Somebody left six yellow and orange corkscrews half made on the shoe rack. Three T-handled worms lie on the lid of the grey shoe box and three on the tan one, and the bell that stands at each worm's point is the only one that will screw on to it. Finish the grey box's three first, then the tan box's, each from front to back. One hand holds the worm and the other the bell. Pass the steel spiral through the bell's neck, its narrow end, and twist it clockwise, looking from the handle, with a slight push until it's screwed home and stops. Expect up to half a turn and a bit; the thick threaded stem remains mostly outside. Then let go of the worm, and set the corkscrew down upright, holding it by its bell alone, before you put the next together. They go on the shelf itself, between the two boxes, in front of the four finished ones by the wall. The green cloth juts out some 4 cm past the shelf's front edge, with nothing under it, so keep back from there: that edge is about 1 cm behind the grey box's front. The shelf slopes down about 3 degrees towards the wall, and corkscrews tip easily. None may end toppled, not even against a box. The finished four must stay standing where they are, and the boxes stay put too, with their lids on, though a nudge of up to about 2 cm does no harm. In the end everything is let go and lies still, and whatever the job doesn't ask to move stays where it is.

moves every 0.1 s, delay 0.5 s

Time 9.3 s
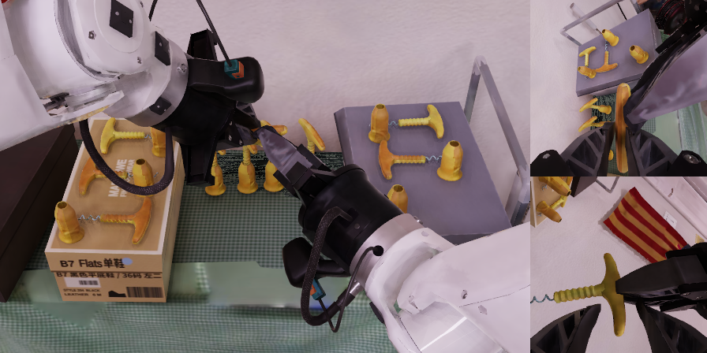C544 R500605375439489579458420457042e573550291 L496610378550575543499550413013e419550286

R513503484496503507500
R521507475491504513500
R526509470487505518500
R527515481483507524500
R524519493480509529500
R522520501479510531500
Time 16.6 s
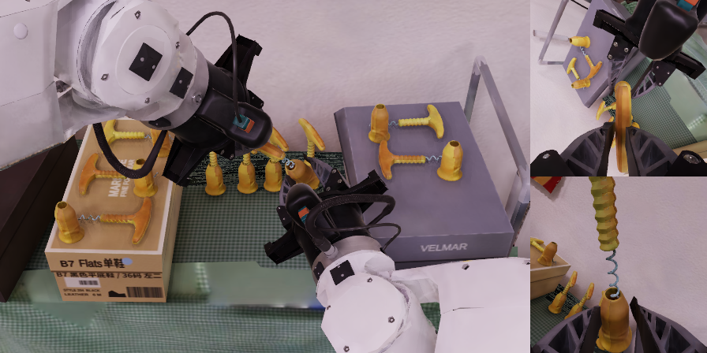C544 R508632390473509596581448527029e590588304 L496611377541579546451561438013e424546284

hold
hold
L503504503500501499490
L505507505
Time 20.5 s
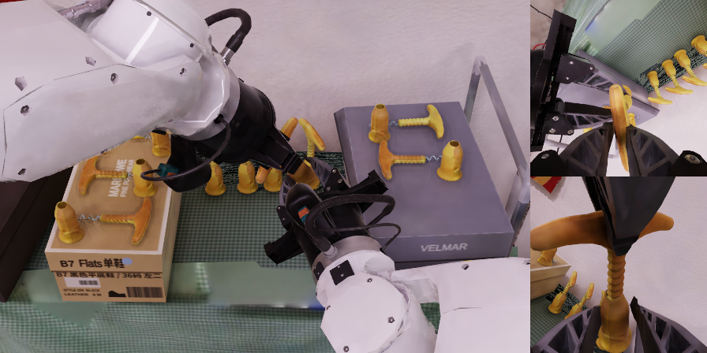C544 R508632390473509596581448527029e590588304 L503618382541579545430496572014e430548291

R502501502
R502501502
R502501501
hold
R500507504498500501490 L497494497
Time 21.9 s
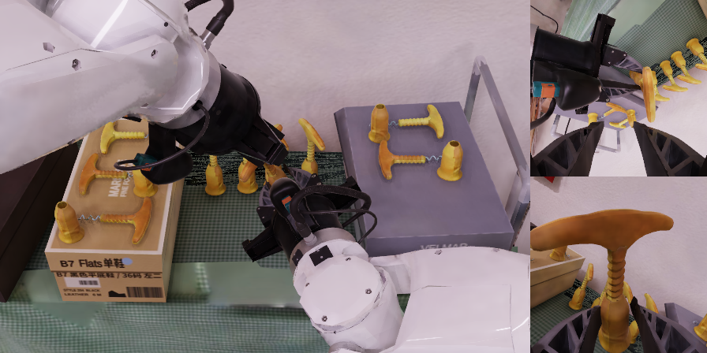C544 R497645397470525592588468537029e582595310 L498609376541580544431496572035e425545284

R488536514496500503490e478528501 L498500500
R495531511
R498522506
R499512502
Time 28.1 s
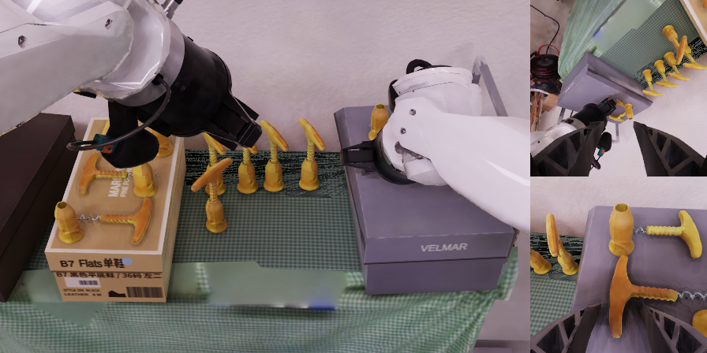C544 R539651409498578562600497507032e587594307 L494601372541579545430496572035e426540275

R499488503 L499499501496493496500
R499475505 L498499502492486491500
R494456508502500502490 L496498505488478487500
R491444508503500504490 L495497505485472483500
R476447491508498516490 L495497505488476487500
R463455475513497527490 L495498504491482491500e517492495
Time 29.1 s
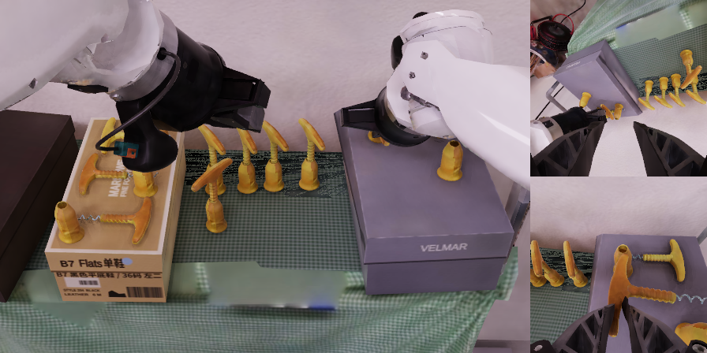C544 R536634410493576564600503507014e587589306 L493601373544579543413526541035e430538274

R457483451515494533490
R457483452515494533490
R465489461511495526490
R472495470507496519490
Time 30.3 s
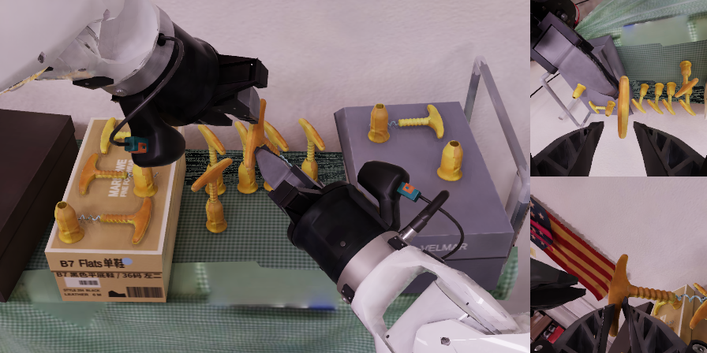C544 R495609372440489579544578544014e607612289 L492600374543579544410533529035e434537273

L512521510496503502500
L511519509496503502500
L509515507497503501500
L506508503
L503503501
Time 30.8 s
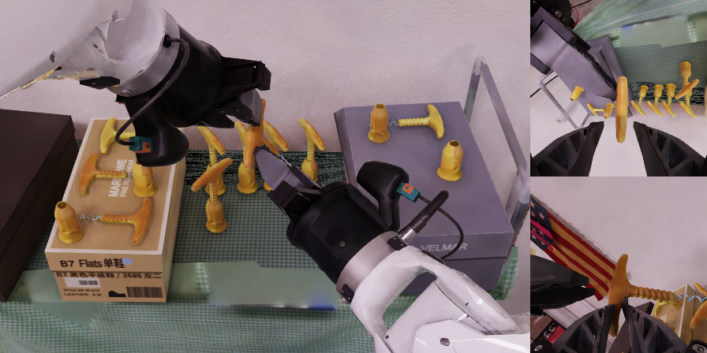C544 R495609372440489579544578544014e606612289 L493603375542580542410532529035e435537276

L503500500
L502500499
L502500499
L502500499
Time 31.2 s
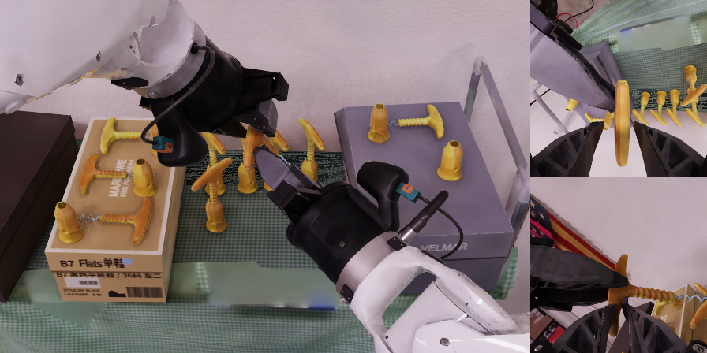C544 R495609372440489579544578544014e606612289 L496609379542583537410531531035e438540283

hold
hold
hold
hold
L500500500500500500465
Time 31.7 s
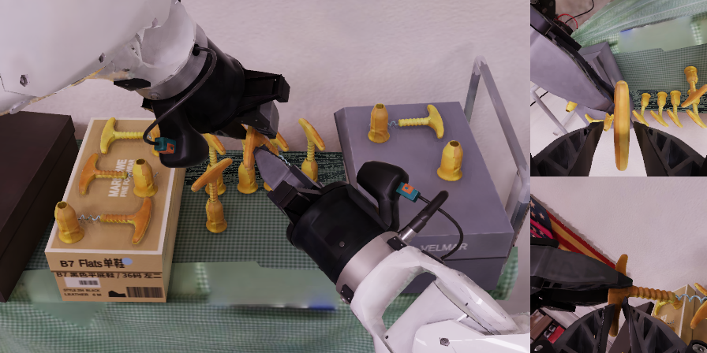C544 R495609372440489579544578544014e606612289 L497609379542583537410531531035e438540283

L500500500500500500465
L500500500500500500479
L500500500500500500488
L500500500500500500488
L500500500500500500488
hold
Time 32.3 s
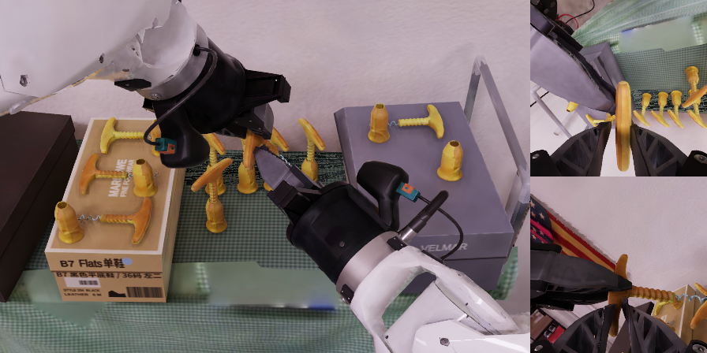C544 R495609372440489579544578544014e606612289 L497609379542583537410532531017e438540283

hold
hold
hold
R500500500500500500533
R500500500500500500533
R500500500500500500524
R500500500500500500506
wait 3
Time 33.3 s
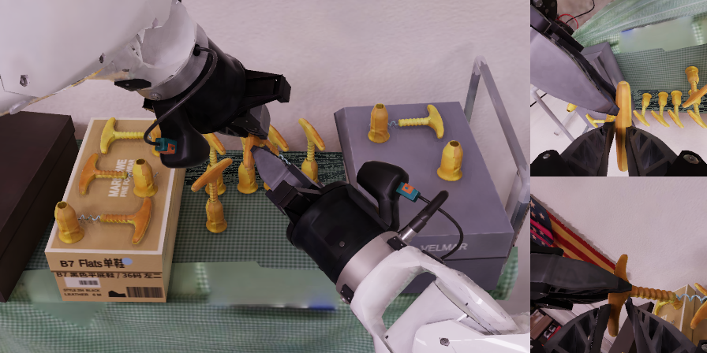C544 R495609372440489579544578544039e606612289 L497609379542583537410532531013e438540283

R507501492499501498500
R513503484499502496500
R525506479498505492500
R534511476496508489500
R542517494495511483500
R546523513494514478500
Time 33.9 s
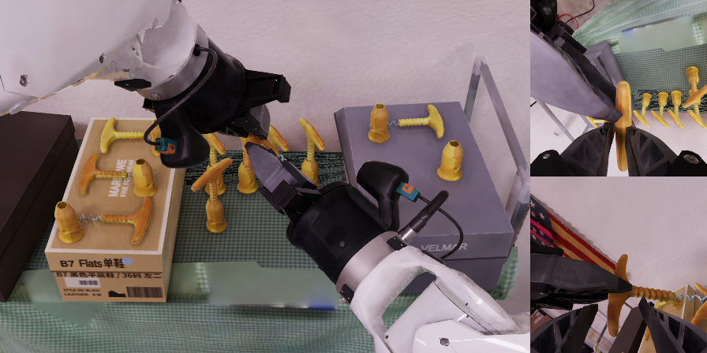C544 R495610371440490580545578543045e608611287 L497609379542583537410532531013e438540283

R548522527494516477500
R546523532493516477500
R546523536494516477500
R544523536494515477500
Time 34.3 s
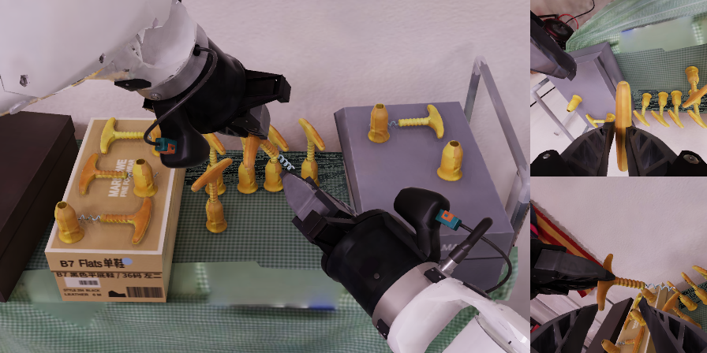C544 R508615364449505586562571533045e614607280 L497609379542583537410532531013e438540283

R544524537493515478500
R543524537493516478500
R542524536493515478500e480504526
R540523535493514478500e478505526
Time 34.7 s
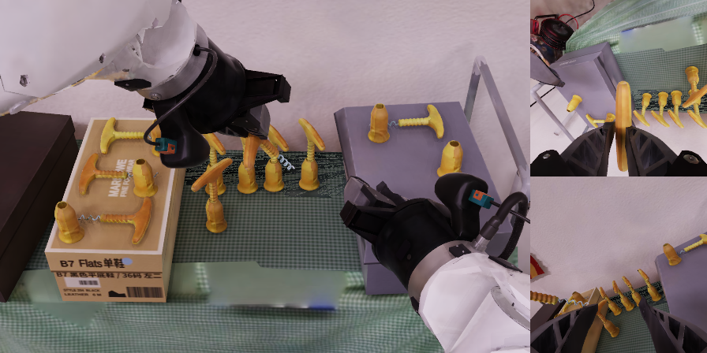C544 R526624374472525593586550512045e614603279 L497609379542583537410532531013e438540283

R533519527495512483500
R524515520496509487500
R513508511498505493500
R504502504
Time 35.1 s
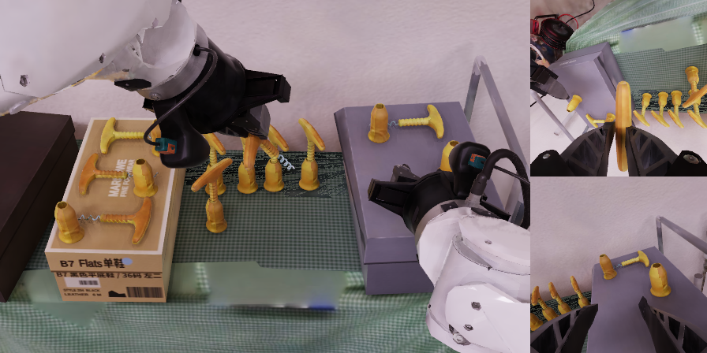C544 R547635391509540591598514484045e608602289 L497609379542583537410532531013e438540283

hold
hold
hold
hold
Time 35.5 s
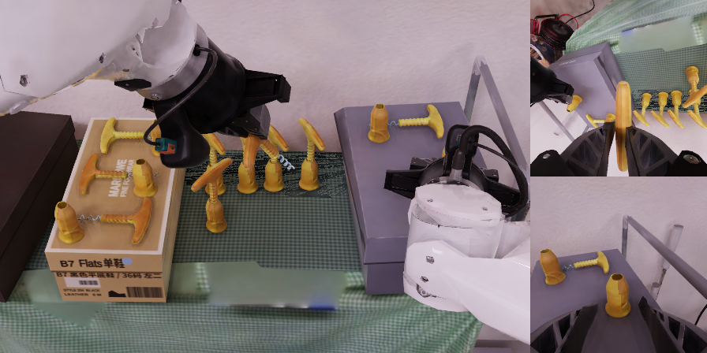C544 R557641399528542586596495471045e602603296 L497609379542583537410532531013e438540283

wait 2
R502503505
R504505510
R506509516
R506512520
R506511517
R505509513
R502505507
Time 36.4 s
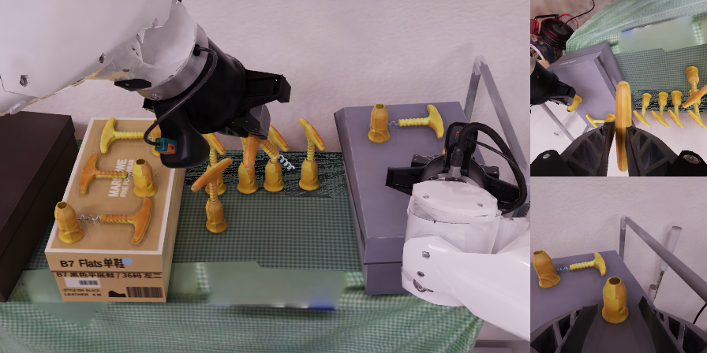C544 R558641401529541586596495471045e601603297 L497609379542583537410532531013e438540283

R501503501
hold
hold
R499501500499499500460
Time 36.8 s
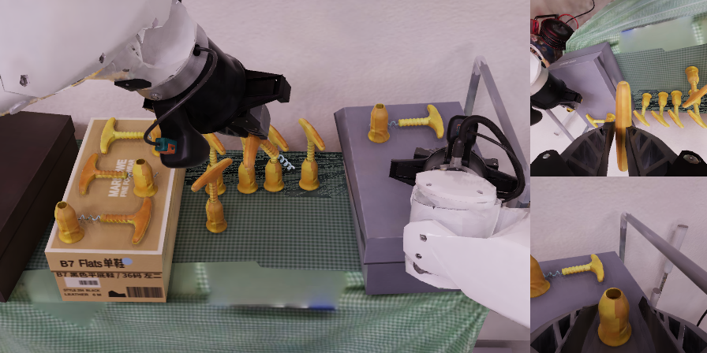C544 R561645408529541586595495471045e599604299 L497609379542583537410532531013e438540283

R499501500499499500460
R501500500500500500469
R501500500500500500471
R500500500500500500471
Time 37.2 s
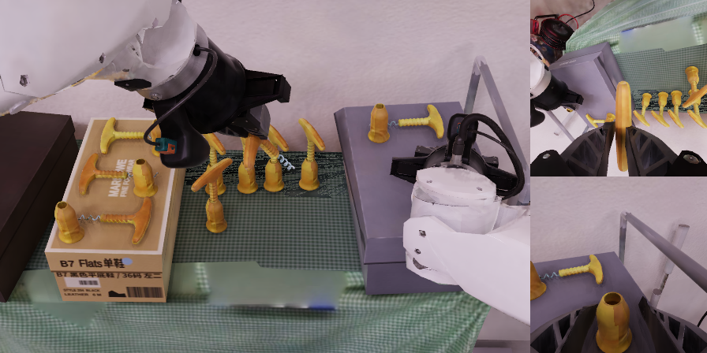C544 R561645409529541586595495471045e598604299 L497609379542583537410532531013e438540283

R500500500500500500471
R499492500 L500500499497491496490
R499483501 L499500499493483492490
R487474498503495496490 L496500498488474489490
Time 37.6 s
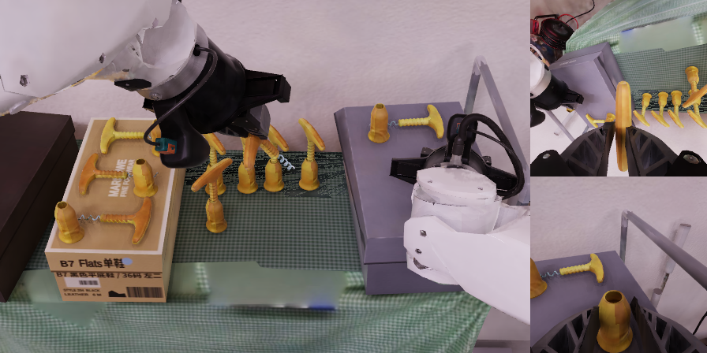C544 R561646409529542586596494471030e598604299 L497609379542583537410532531013e439540283

R476472493506489492490 L496500498484466485490
R459483485508481486490 L495500497483463484490
R451491479510477481490 L495500496483462483490
R445500475509475480490 L496500496483462482490e497497493
R444501475510474480490 L496500495482462481490e491499495
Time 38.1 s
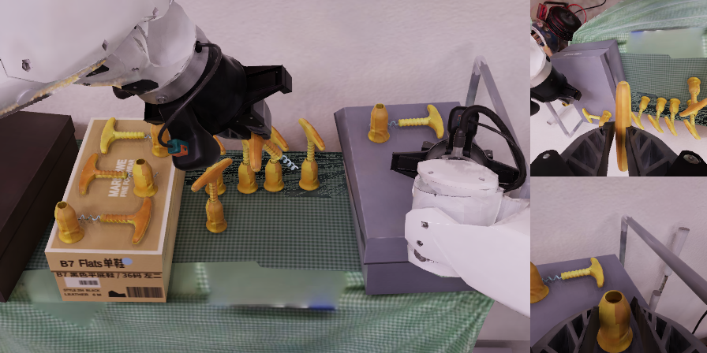C544 R559640409527540587596492473030e599603299 L497609378544582538411546504013e442538281

R446501476509476481490 L499499494482463480490
R449501477508478482490 L499499495483463480490
R452496481507483487490e493500506 L499499495483463479490
R458495483504488491490e490502509 L498499495483464479490
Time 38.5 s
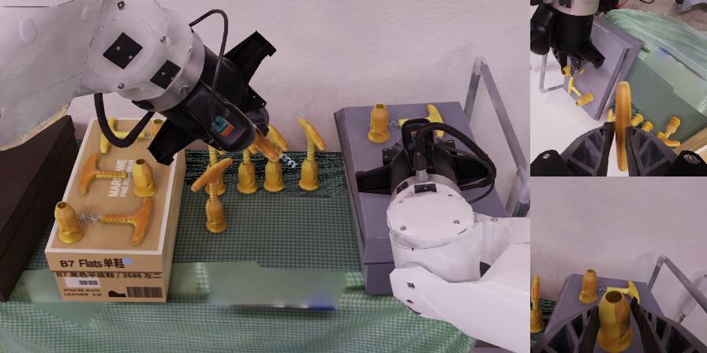C544 R540634402506522597595469502030e600600298 L496609377542581541441559445013e445536277

R467494487502494496490 L498498496483465480490
R476492492 L499498496484465480490
R486495496 L500499496488473484490
R494498498 L499500496491481488490e490501498
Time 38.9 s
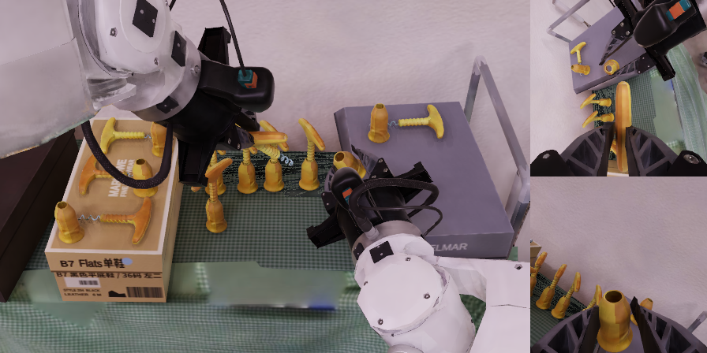C544 R519633393479512597580445524030e599599299 L495609375542579544502547412013e442536276

L499499499495490494490e493502500
hold
hold
hold
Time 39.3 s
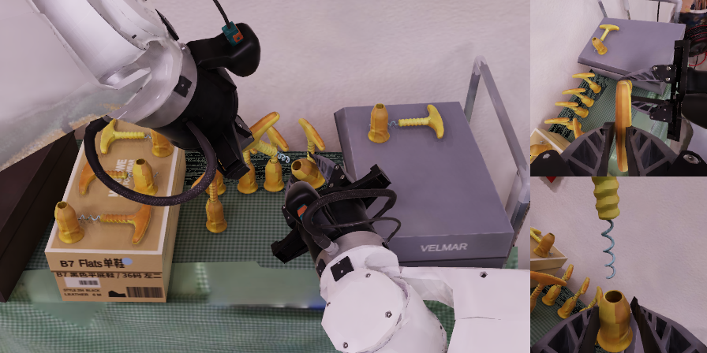C544 R509631390475511596576441527030e595599302 L494609374542578546551522417013e440535274

hold
L503501501
L504504502500501500490
L504506503
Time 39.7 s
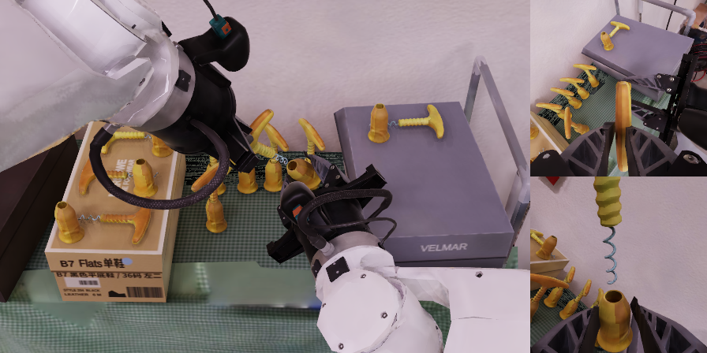C544 R508631390475511596576441527030e595600302 L494609373542578546562512423013e438536274

L503506504
L503505504
L503504503
L503503501
L502502501
hold
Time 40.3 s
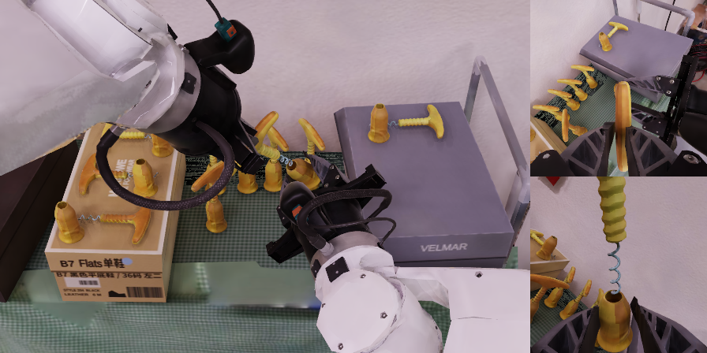C544 R508631390475511596576441527030e595600302 L496611374543578546562512422013e438536276

hold
hold
hold
L502504503
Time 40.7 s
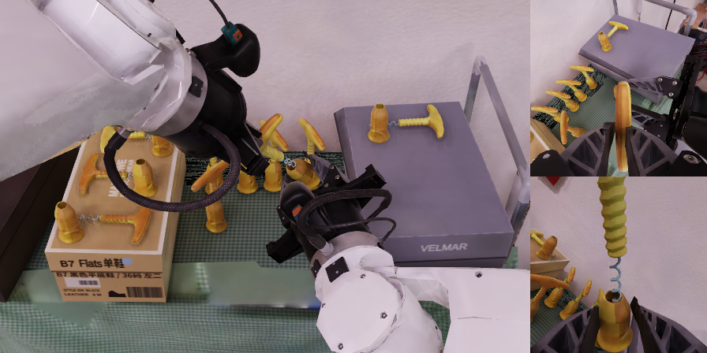C544 R508631390475511596576441527030e595600302 L496612375543578546562512422013e439537277

L504507506
L506511508498501501490
L507512510497501501490
L506511508496501502490
L504508506496502502490
L503506505
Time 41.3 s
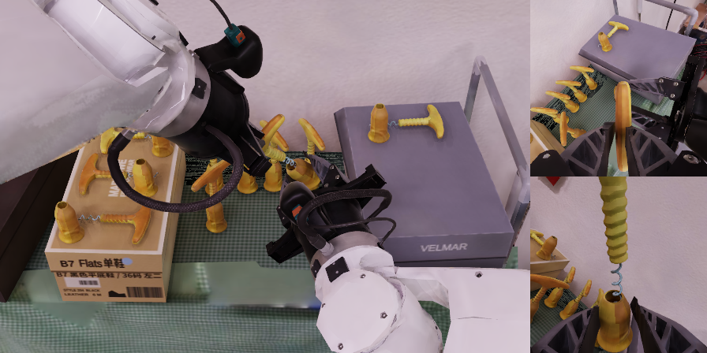C544 R508631390475511596576441527030e595600302 L497613376543578546562512422013e440537278

L503506504
L502504503502505503490
L501503503505510505490
L501502503507513506490
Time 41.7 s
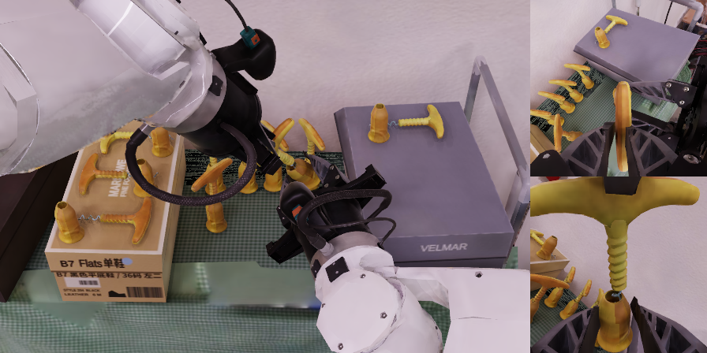C544 R508631390475511596576441527030e595600302 L500617379542581542560510421013e443539283

L500502502507514507490
L500502502507513507490
L500502502507513507490
L499501501507514508490
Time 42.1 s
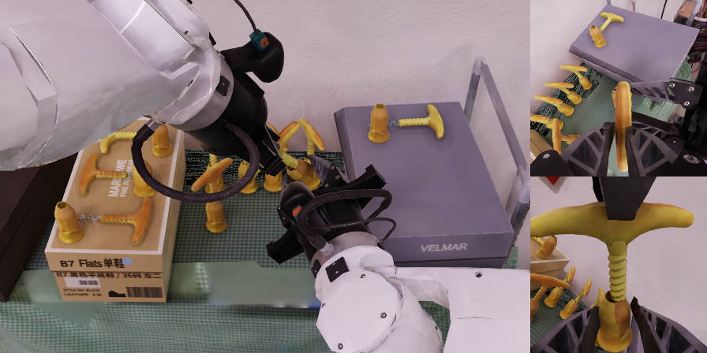C544 R509631390475511596577441527030e595600302 L501619381542581541553514416013e444541286

R498499500 L499501501507514508490
R499498500 L499501501508514507490
R499498500 L499501501508513507490
R498499499 L499500501509515508490
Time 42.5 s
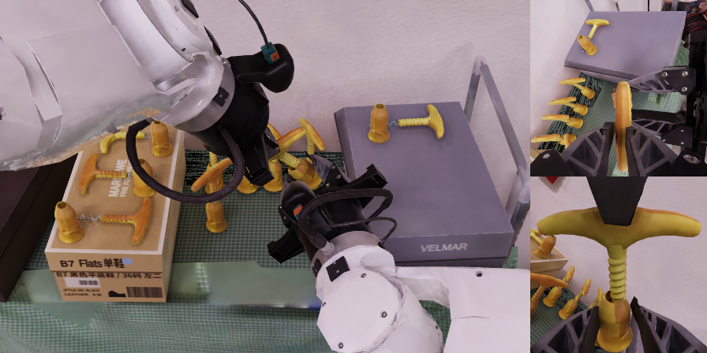C544 R509631390475511596576441527030e595600302 L501619381542581541533528410013e445541286

R499499499 L499500501511518510490
R499499499 L499499500512519510490
R499499500 L499499500512519510490e499498497
L499499500511519511490
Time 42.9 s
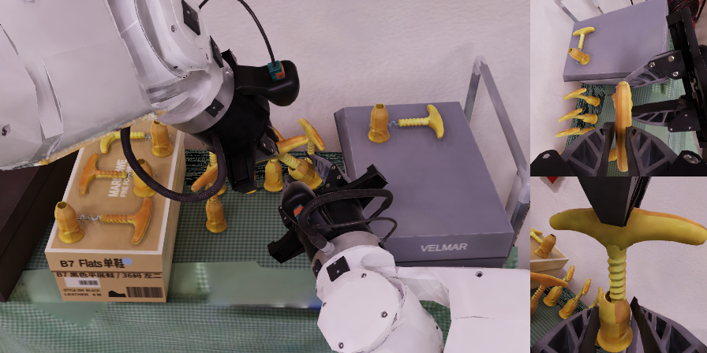C544 R509631390475512596576441527030e595600302 L501619382542581541510541409013e446540286

L500499501511518510490
L500499501512518511490
L500500501512519511490
L500500501511519511490
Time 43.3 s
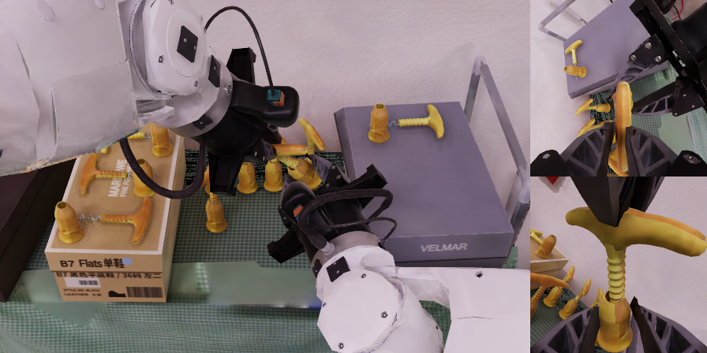C544 R508631390475511596576441527030e595600302 L501619382543580543477555420013e447539284

L500499501510519511490
L500499500509516510490
L500499500507513509490
L500500500504507505490
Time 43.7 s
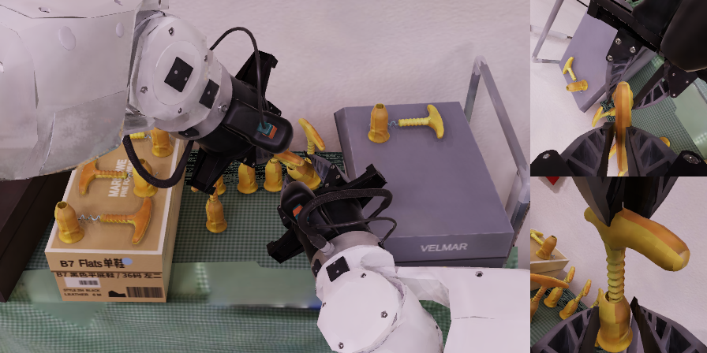C544 R508631390475511596576441527030e595600302 L501618382543579544447562441013e449539283

hold
hold
hold
L500500501500500500524
